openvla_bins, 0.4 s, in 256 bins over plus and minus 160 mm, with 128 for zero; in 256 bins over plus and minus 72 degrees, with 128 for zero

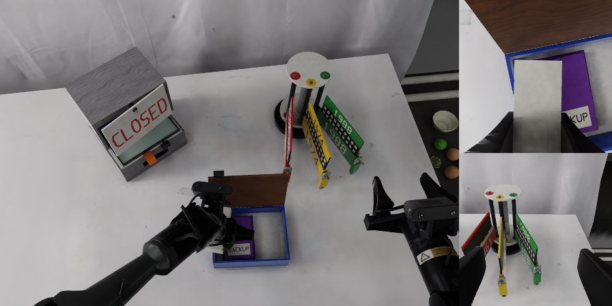R 297 53 683, -7 -73 67, 100 -8 2, 77. L -23 167 864, 14 21 97, 98 12 -17, 34. Camera 944, -2 -47 -88

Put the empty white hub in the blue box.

128 127 127 128 128 128 196 193 124 142 136 117 116 0
